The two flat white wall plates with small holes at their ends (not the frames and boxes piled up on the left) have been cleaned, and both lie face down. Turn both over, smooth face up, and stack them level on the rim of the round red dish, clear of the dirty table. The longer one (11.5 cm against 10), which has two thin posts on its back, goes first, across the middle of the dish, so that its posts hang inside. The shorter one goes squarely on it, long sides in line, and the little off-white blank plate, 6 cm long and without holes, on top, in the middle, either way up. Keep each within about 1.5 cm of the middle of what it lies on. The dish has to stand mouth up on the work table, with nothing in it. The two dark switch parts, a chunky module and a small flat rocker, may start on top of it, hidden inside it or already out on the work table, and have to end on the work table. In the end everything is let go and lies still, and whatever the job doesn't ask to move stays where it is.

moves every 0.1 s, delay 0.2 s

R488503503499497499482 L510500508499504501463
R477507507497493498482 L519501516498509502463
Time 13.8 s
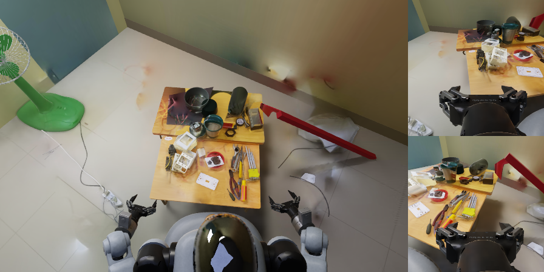C561 R593801338478558579596500527102e586758192 L431800335518559579597502476102e444766193

R467507511497490497486e536498512 L527499522497512503472e448502519
R464507512497490497500e540498516 L528501523497513504490e443501525
R461509509496489497500 L530501523497513504500
R462509510497489497500 L529501523497513503500
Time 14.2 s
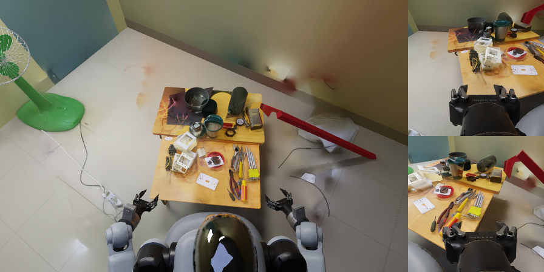C561 R583804341472562573593498537084e594759196 L440800341526563573592505462066e428765200

R462508512497489497500 L530503521496514504500
R463508512497489498500e552496538 L528505520495513504500e415452557
R463507513497489497500e579472553 L528505520496513504500e432457565
R464512508496489496500 L526504522496513505500
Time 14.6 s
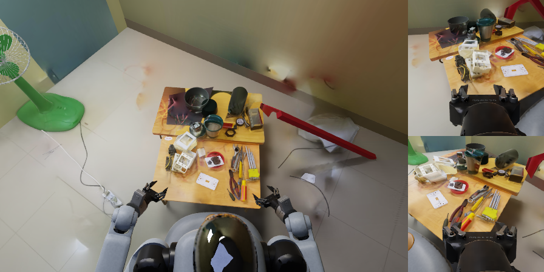C561 R568807346465567566587497550084e611758208 L452800351536567564584506447066e399754218

R463513506495488495500 L526504522496513505500
R464512508496489496500e553472580 L525501524497513504500
R466511510497488495500 L525502523497513504500e479473570
R466510511496488496500 L525502524497512504500e486475569
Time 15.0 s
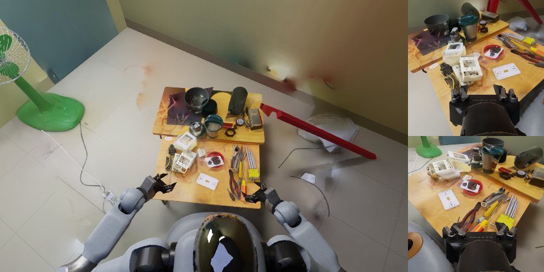C561 R554812349459572556579497561084e635749233 L464801359543573553573507432066e381742244

R466508513497489496500e516484581 L524502525497512505500
R469508515498489495500 L526501526497513505500e500480569
R466509515498489496500 L527501528496514505500e504476573
R465509517497488495500e494483580 L529501530496515506500e510475576
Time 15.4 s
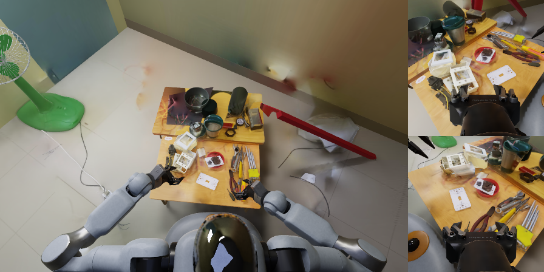C561 R540816352455577545569498572084e643743262 L473802366548576544561507421066e378734269

R464509517497488495500e488480582 L529501532496516506500e516476576
R464509518497487494500e482478581 L528501532497515506500e521479570
R467509518498487494500e477478574 L523500532498513506500
R475508517499489495500 L520502525497511505500
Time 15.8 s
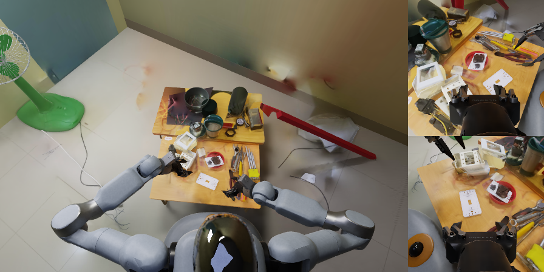C561 R526821355452581533558501582084e640739287 L486802376551581529543505410066e383728292

R481508513498492496500 L517500522498508503500
R485507509498494497500e483488533 L513501518498506502500
R492503506500496498500 L506501511499503502500e511484519
R494505505500497499500 L505500509500502501500e509480516
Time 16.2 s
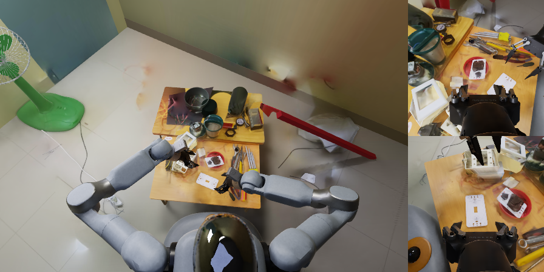C561 R517824360453585524547501588084e633734306 L494803383550584518530503405066e390725309

R493508504499497499500 L504501508500503502500
R492508505e488487520 L505501507499503502500
R494506504500499499500e489482520 L504500507499503501500
R498505504500498498500 L503500506e507486510
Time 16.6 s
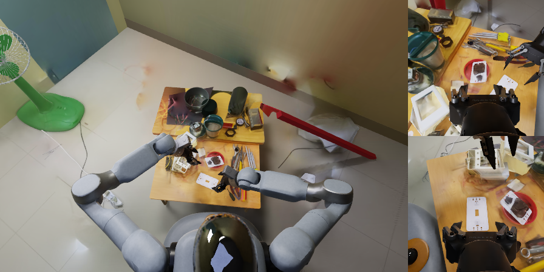C561 R514826361452585522544502590084e629732313 L497803385550585516526503403066e394720315

R498504504 L503501506500501501500e507483510
R497504503500499499500 L501501505500502502500
R496504502500498499500e490484515 L502500505
R496505502e488479518 L502500505500502500500
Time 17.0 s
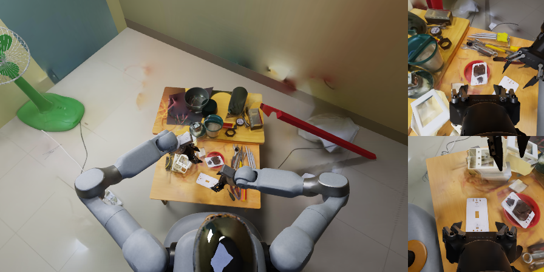C561 R512828362453586521542501591084e626727318 L499803387549586513523502403066e397716319

R500503504 L502500503e505490506
R502501503 L500500502e503490504
L498500501
hold
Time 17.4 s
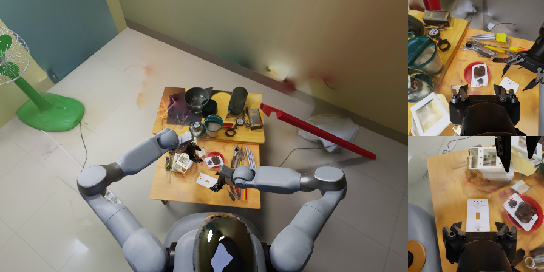C561 R511829362453586520541501591084e624724322 L499803388550586512521502402066e399714320

hold
hold
R494509503
R487519505
R486523503
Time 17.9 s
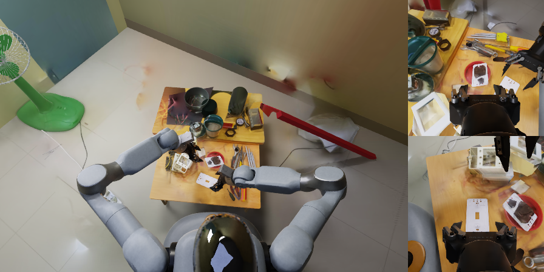C561 R511830363453586521541500591084e622724323 L499803388550586512521502402066e399713321

R489522503e480501516 Le503487503
R495515502e485493514 Le504484504
R500508502 L498501501
R502502502500501500460
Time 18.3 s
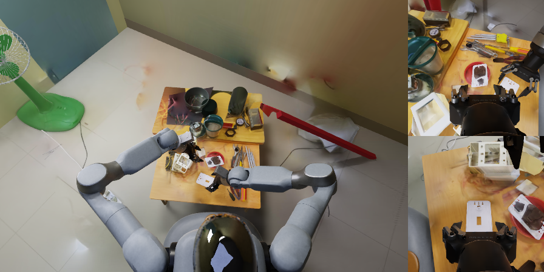C561 R505837364453586520541501591084e617726327 L499803388550586513521502402066e399711321

R500500501500501500460
R501501501500500499460e498496502
R503502500500500499460e498496502
R503503500500500499460
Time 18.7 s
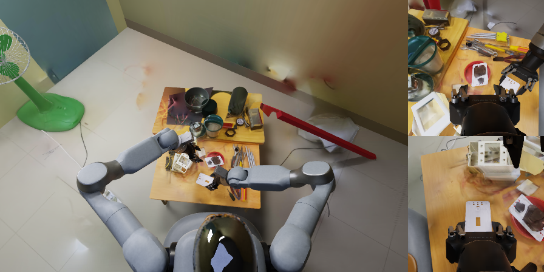C561 R505837364453586520541501591066e615725329 L499803388549586512521502402066e400710321

R503502499500500499460
R503488499499501502490
R504473499498502505490
R511466500497502510490 Le504487503
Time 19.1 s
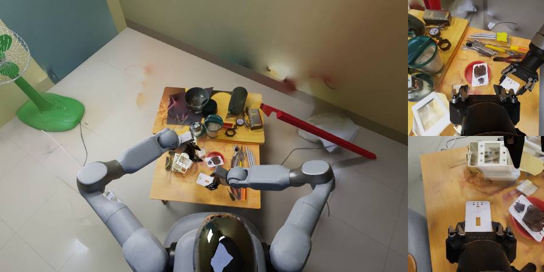C561 R506837364453586520542502591066e617723327 L499803388549586512521502402066e400708322

R518467500497503513490 Le505485504
R519479501498503509490 L498500500
R520481498498503510490
R522478497497503514490
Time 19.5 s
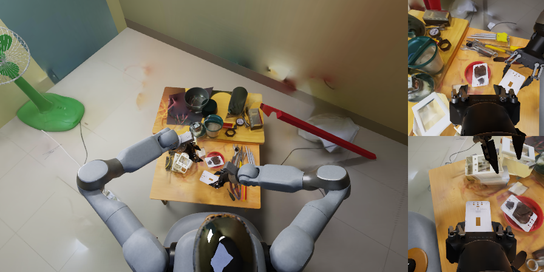C561 R513826364443580519544511589066e627719318 L499803388549586513521502402066e401706322

R523484500497504510490 Le505486503
R523484500497503510490 L507505501e510488508
R524478498497503513490 L513511503
R531481502498504511490 L516514502
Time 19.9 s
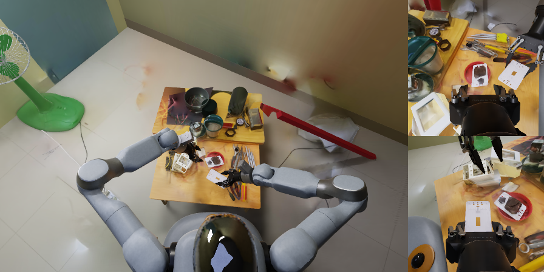C561 R519819362430570517544523587066e637716307 L500804388550586513521502402066e403705324

R528481501498504510490 L518518502
R524482501498503510490 L520519503
R522484501498503509490 L520518502e519503514
R518487501498503507490 L516514503e517499512
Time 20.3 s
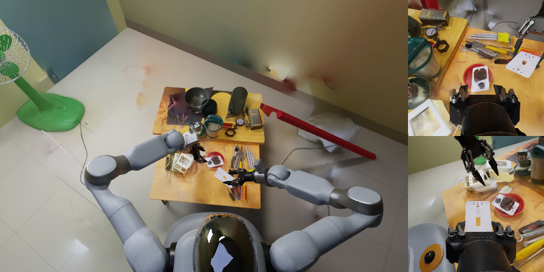C561 R531811361421559518544533584066e643715295 L507810389549586513521502402066e408706328

R511492500499502505490e505503486 L507509503
R507493500499501504490e504504489 L505507503
R506492500499501504490 L505509502
R507492501499501504490 L506509501
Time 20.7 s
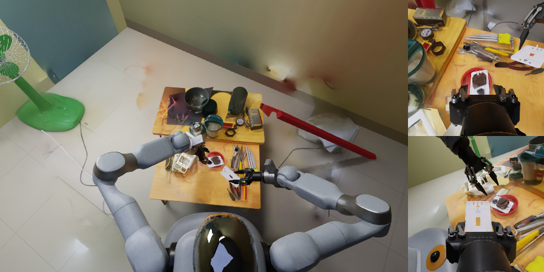C561 R536808361418554518543538582066e646714289 L512814390549586513521502402066e413707332

R506493501500501504490 L505507502e510495506
R505494502500501503490 L504506502e510493506
R504495501 L502505502
R503494501500500503490 L501505503
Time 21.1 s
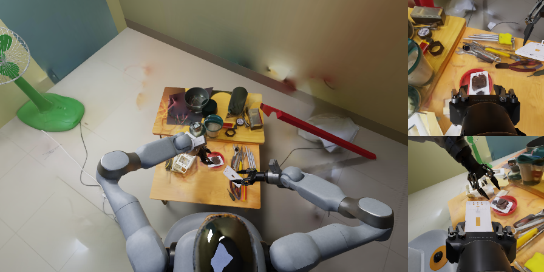C561 R539806361416551519543541581066e647715286 L515817390550586512521502402066e415708333

R503493501500500503490 L503504502
R503495502 L503504501
R501496501 L501502501
R499496501
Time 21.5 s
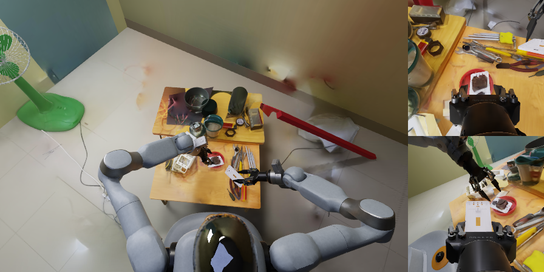C561 R541805361415549519542542580066e647715285 L515819390549586512521502402066e417708334

R499497501 Le504494502
R498497501 Le504494502
R498496501 L499500502
R498497501
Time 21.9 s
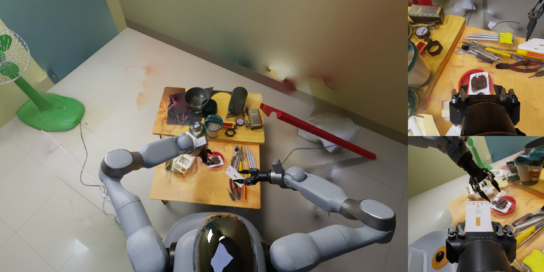C561 R541805361415549519542542580066e647714285 L515819390550586512521502402066e417708334

R499498501
hold
hold
hold
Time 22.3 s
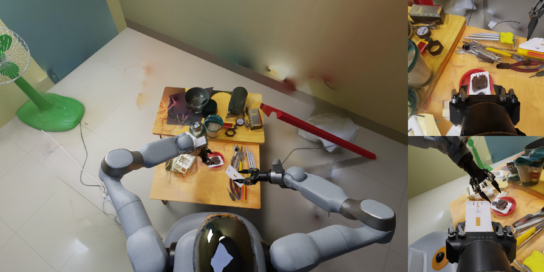C561 R541805361415548519542542580066e647714285 L515819390550586512521502402066e418707335

hold
L505509502
L510519503
L511523501
L510521501
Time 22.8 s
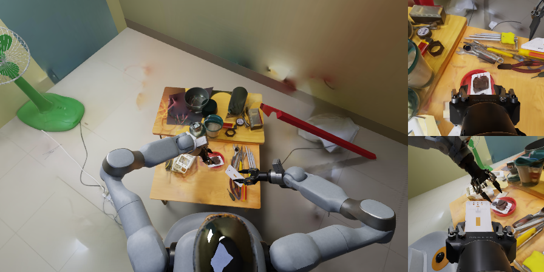C561 R541805361415548519542542580066e647714285 L517822391550586513521502402066e420708336

L505514502
L503508500
L500503500500500501460
L500502499500500501460
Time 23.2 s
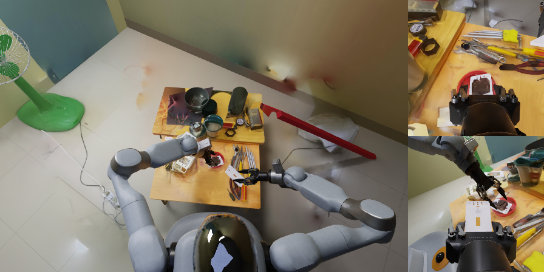C561 R541805361415548519542542580066e647714285 L520827392550586513521502402066e424712338

L500501499500500500460
L500501499500500500460
L500501499499500500460
L499501498499500500460
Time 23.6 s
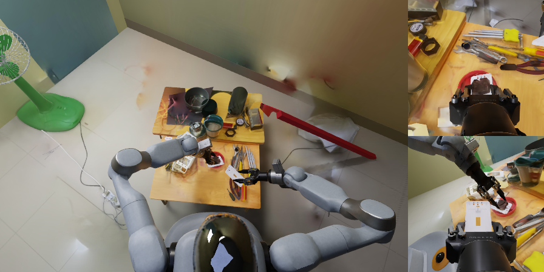C561 R541805361414548519542542580066e647714285 L520828392549586513521502402047e424712338

L499488499
L500476499
L500479487
L499490471
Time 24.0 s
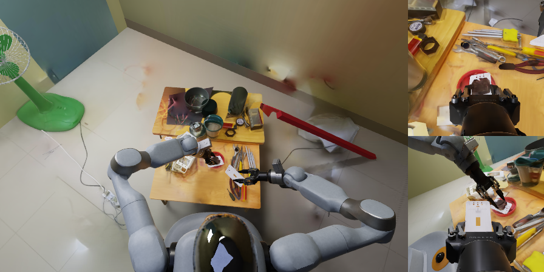C561 R541805361415548519542542580066e647714285 L520824391549587512522501402047e422711337

L498499466
L499503467
L498506467
L498508466
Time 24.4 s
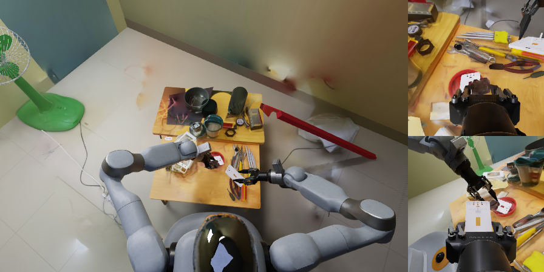C561 R541805361415548519542542580066e647714285 L519822382549586513522503402047e417709334

L499516467
L499522471
L498518479
L499514491
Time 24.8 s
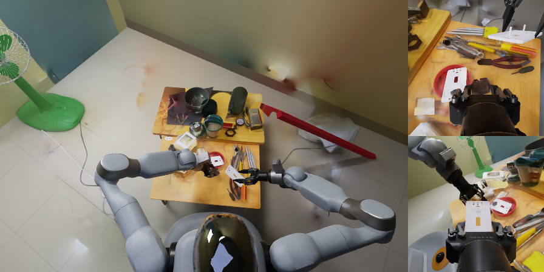C561 R541805361415548519542542580066e647714285 L518828370549586513522502402047e413711332

L500515500
L500514500
L500508500
L500502501501500500515
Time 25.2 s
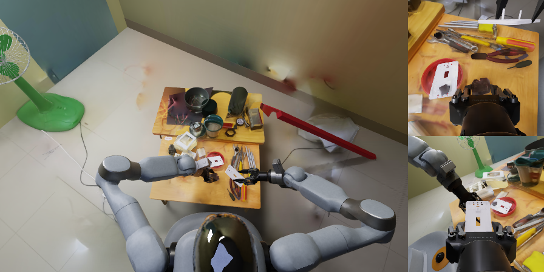C561 R541805361415548519542542580066e647714285 L517834367549586512521501402047e413714332

L500500501501500500515
L500500499500500500513e502496502
L500500499499500500505e502496502
hold
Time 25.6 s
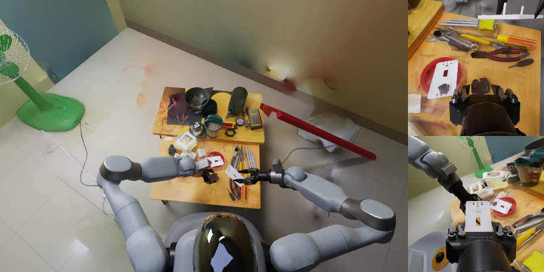C561 R541805361415548519542542580066e647714285 L517834368549586513522502402060e414715332

hold
hold
L498487501500497501500
L495474500500494501500
L493468509499490502480
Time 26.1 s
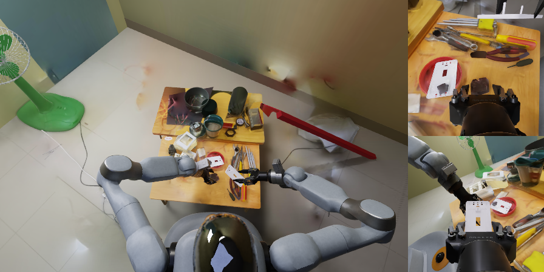C561 R541805361415548519542542580066e647714285 L517833368548587513523502403061e413713332

L489470517498487503480
L487472527499484503485
L485475529499483504495e503478501
L489483524499485503500e510477506
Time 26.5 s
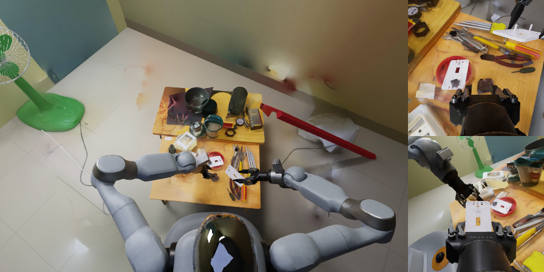C561 R541805361415548519542542580066e647714285 L512822374541589519541501409042e411707330

L492490521500489504500
L493497514499491503500
L496496511499493502500
L498500509499495501500e515482507
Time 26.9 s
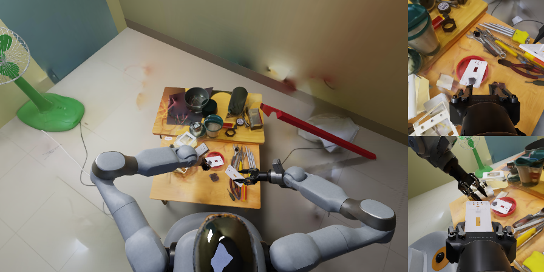C561 R541805361415548519542542580066e647714285 L509817382533591524557502418041e414701332

L500503507500496501500e519478509
L497505507500497502500
L497505505500497502500
L499505505500496501500e514489506
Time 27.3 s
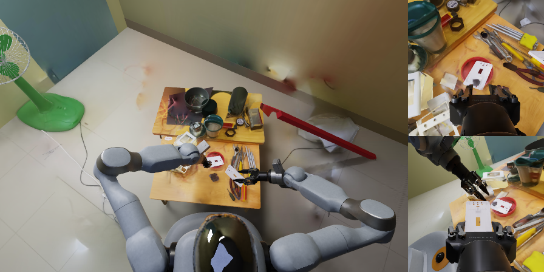C561 R541805361415548519542542580066e647714285 L509818385530592526562502421041e419697334

L500506502499496501500e517487507
L498503504
L498501504
hold
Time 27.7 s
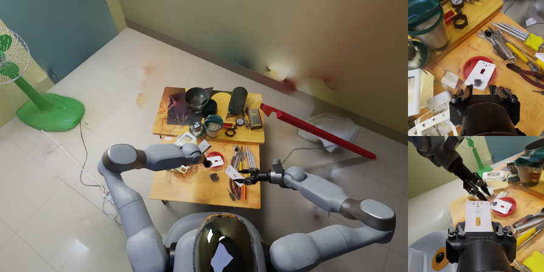C561 R541805361415548519542542580066e647714285 L509819386528592526565502424041e422694336

hold
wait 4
L503510503
L506520507500501500500
L506525506
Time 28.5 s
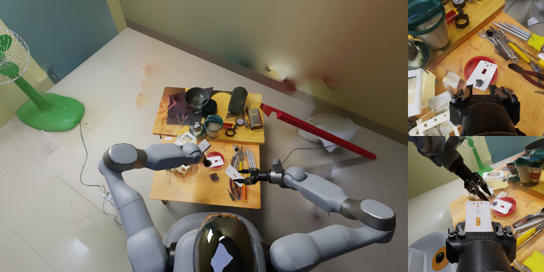C561 R541805361415548519542542580066e647714285 L509820388528592527566502425041e424695337

L505523506
L503515503e514503506
L501508501e511497504
L498503501500500501460
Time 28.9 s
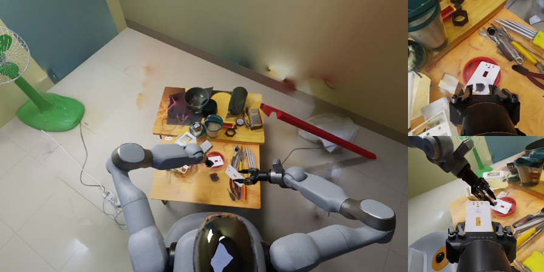C561 R541805361415548519542542580066e647714285 L512829389528592526565502424041e428699339

L499501501500500500460
L500500500500500500472
L499500500500500500477
L499500500500500500477
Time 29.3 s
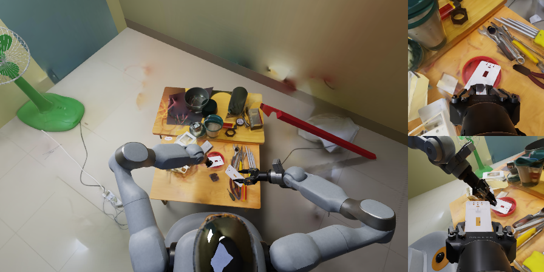C561 R541805361415548519542542580066e647714285 L512829390528592526565502424024e430698339

L499500500500500500477
L498486497
L497471494
L494479482
L491496470
L488508460
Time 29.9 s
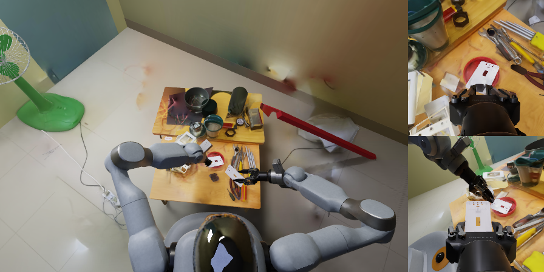C561 R541805361415548519542542580066e647714285 L510822388528592527565503424024e427695338

L492505472
L493509475
L491514473e491505496
L488519466
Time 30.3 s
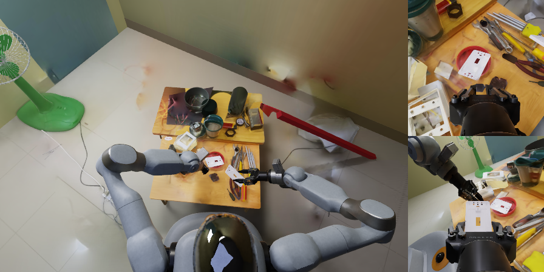C561 R541805361415548519542542580066e647714285 L506824377528592527565503424024e421694335

L493523477
L498527490
L500519497
L499510499e499510501
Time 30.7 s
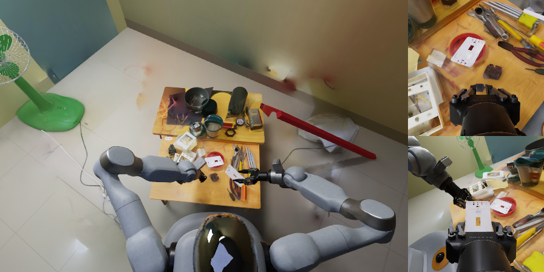C561 R541805361414548519542542580066e647714285 L503833369528592526565502424024e419697334

L500503500500500500515e497506499
L500501500500500500515
L501500500500500500513
L500500500500500500505
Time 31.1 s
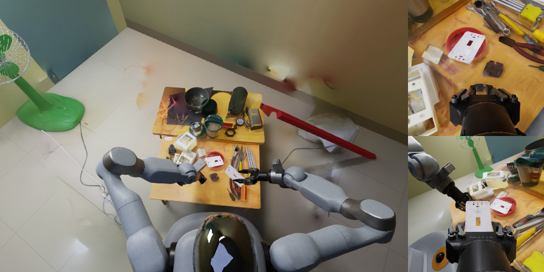C561 R541805361414548519542542580066e647714285 L503835368528592526565502424033e420700335

hold
hold
hold
L500486499500499497500
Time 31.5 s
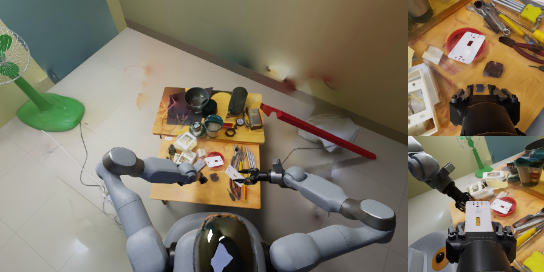C561 R541805361414548519542542580066e647714285 L503835368528592526565502424038e418700334

L499473499500499493500
L501463500500498488500
L501461500499497485500
L500470499499498488500e467500474
L500470501500498489500e468504472
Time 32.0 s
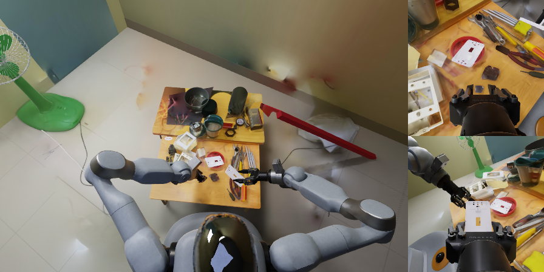C561 R541805361414548519542542580066e647714285 L503823368541588526567491426038e408697327

L502466499499498486500
L501469500500498488500
L499467502500497488540
L500463501499498485540
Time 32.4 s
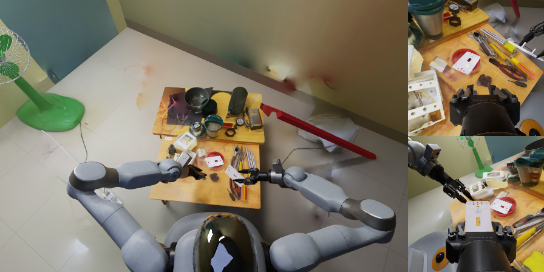C561 R541805361414548519542542580066e647714285 L502811369554580527567479428038e396697316

L498470504500498488538e478508472
L497471505500497488519e480511473
L498466503499497484509
L498474503500497488500
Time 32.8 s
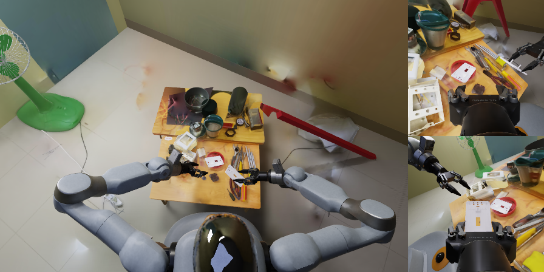C561 R541805361414548519542542580066e647714285 L502798369567569527563466430084e388698305

R495497502499502504490 L496475505500497489500
R490494504498502508490 L498467505499498486500
R492497502498501506490 L495472506500497488500
R489496504497502508490 L495471507500497488500e491511481
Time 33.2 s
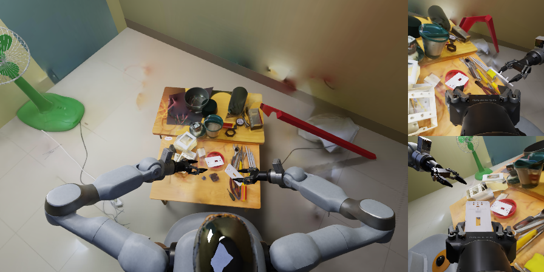C561 R539803362412543520540546579066e647715286 L501786370578556528558453433086e382701297

R484491506496504513490 L496466505499497485500e491512480
R486494504496503511490 L496472506499497488500
R485495504496503511490 L496472506500497487500
R480490508496504515490 L497466506499497483500
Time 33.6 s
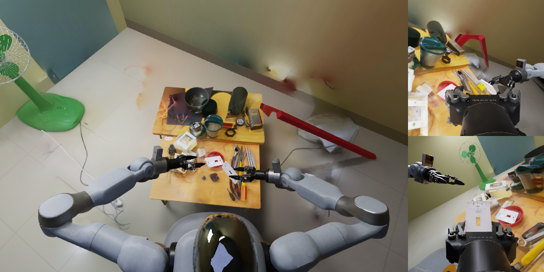C561 R533800364408531522536555575066e645718290 L499774372585541531551443436086e379704290

R477490507495504517490 L495474507499496482500
R478491507494504517490 L498482506499496482500
R479492506494504517490e490527510 L501497504498496482500e502519506
R479493506495504517490e489529508 L503506503498497481500e505523513
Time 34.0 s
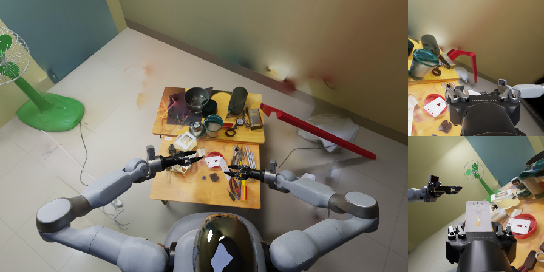C561 R525793368404510527527567570066e642725295 L498762374592519535538431439086e378708288

R481494505494505517490 L507520501498497481500
R481495504494504517490 L508530502498496482500
R480496503495503514490 L509535500497497485500
R481498503496503511490 L507532500498498489500
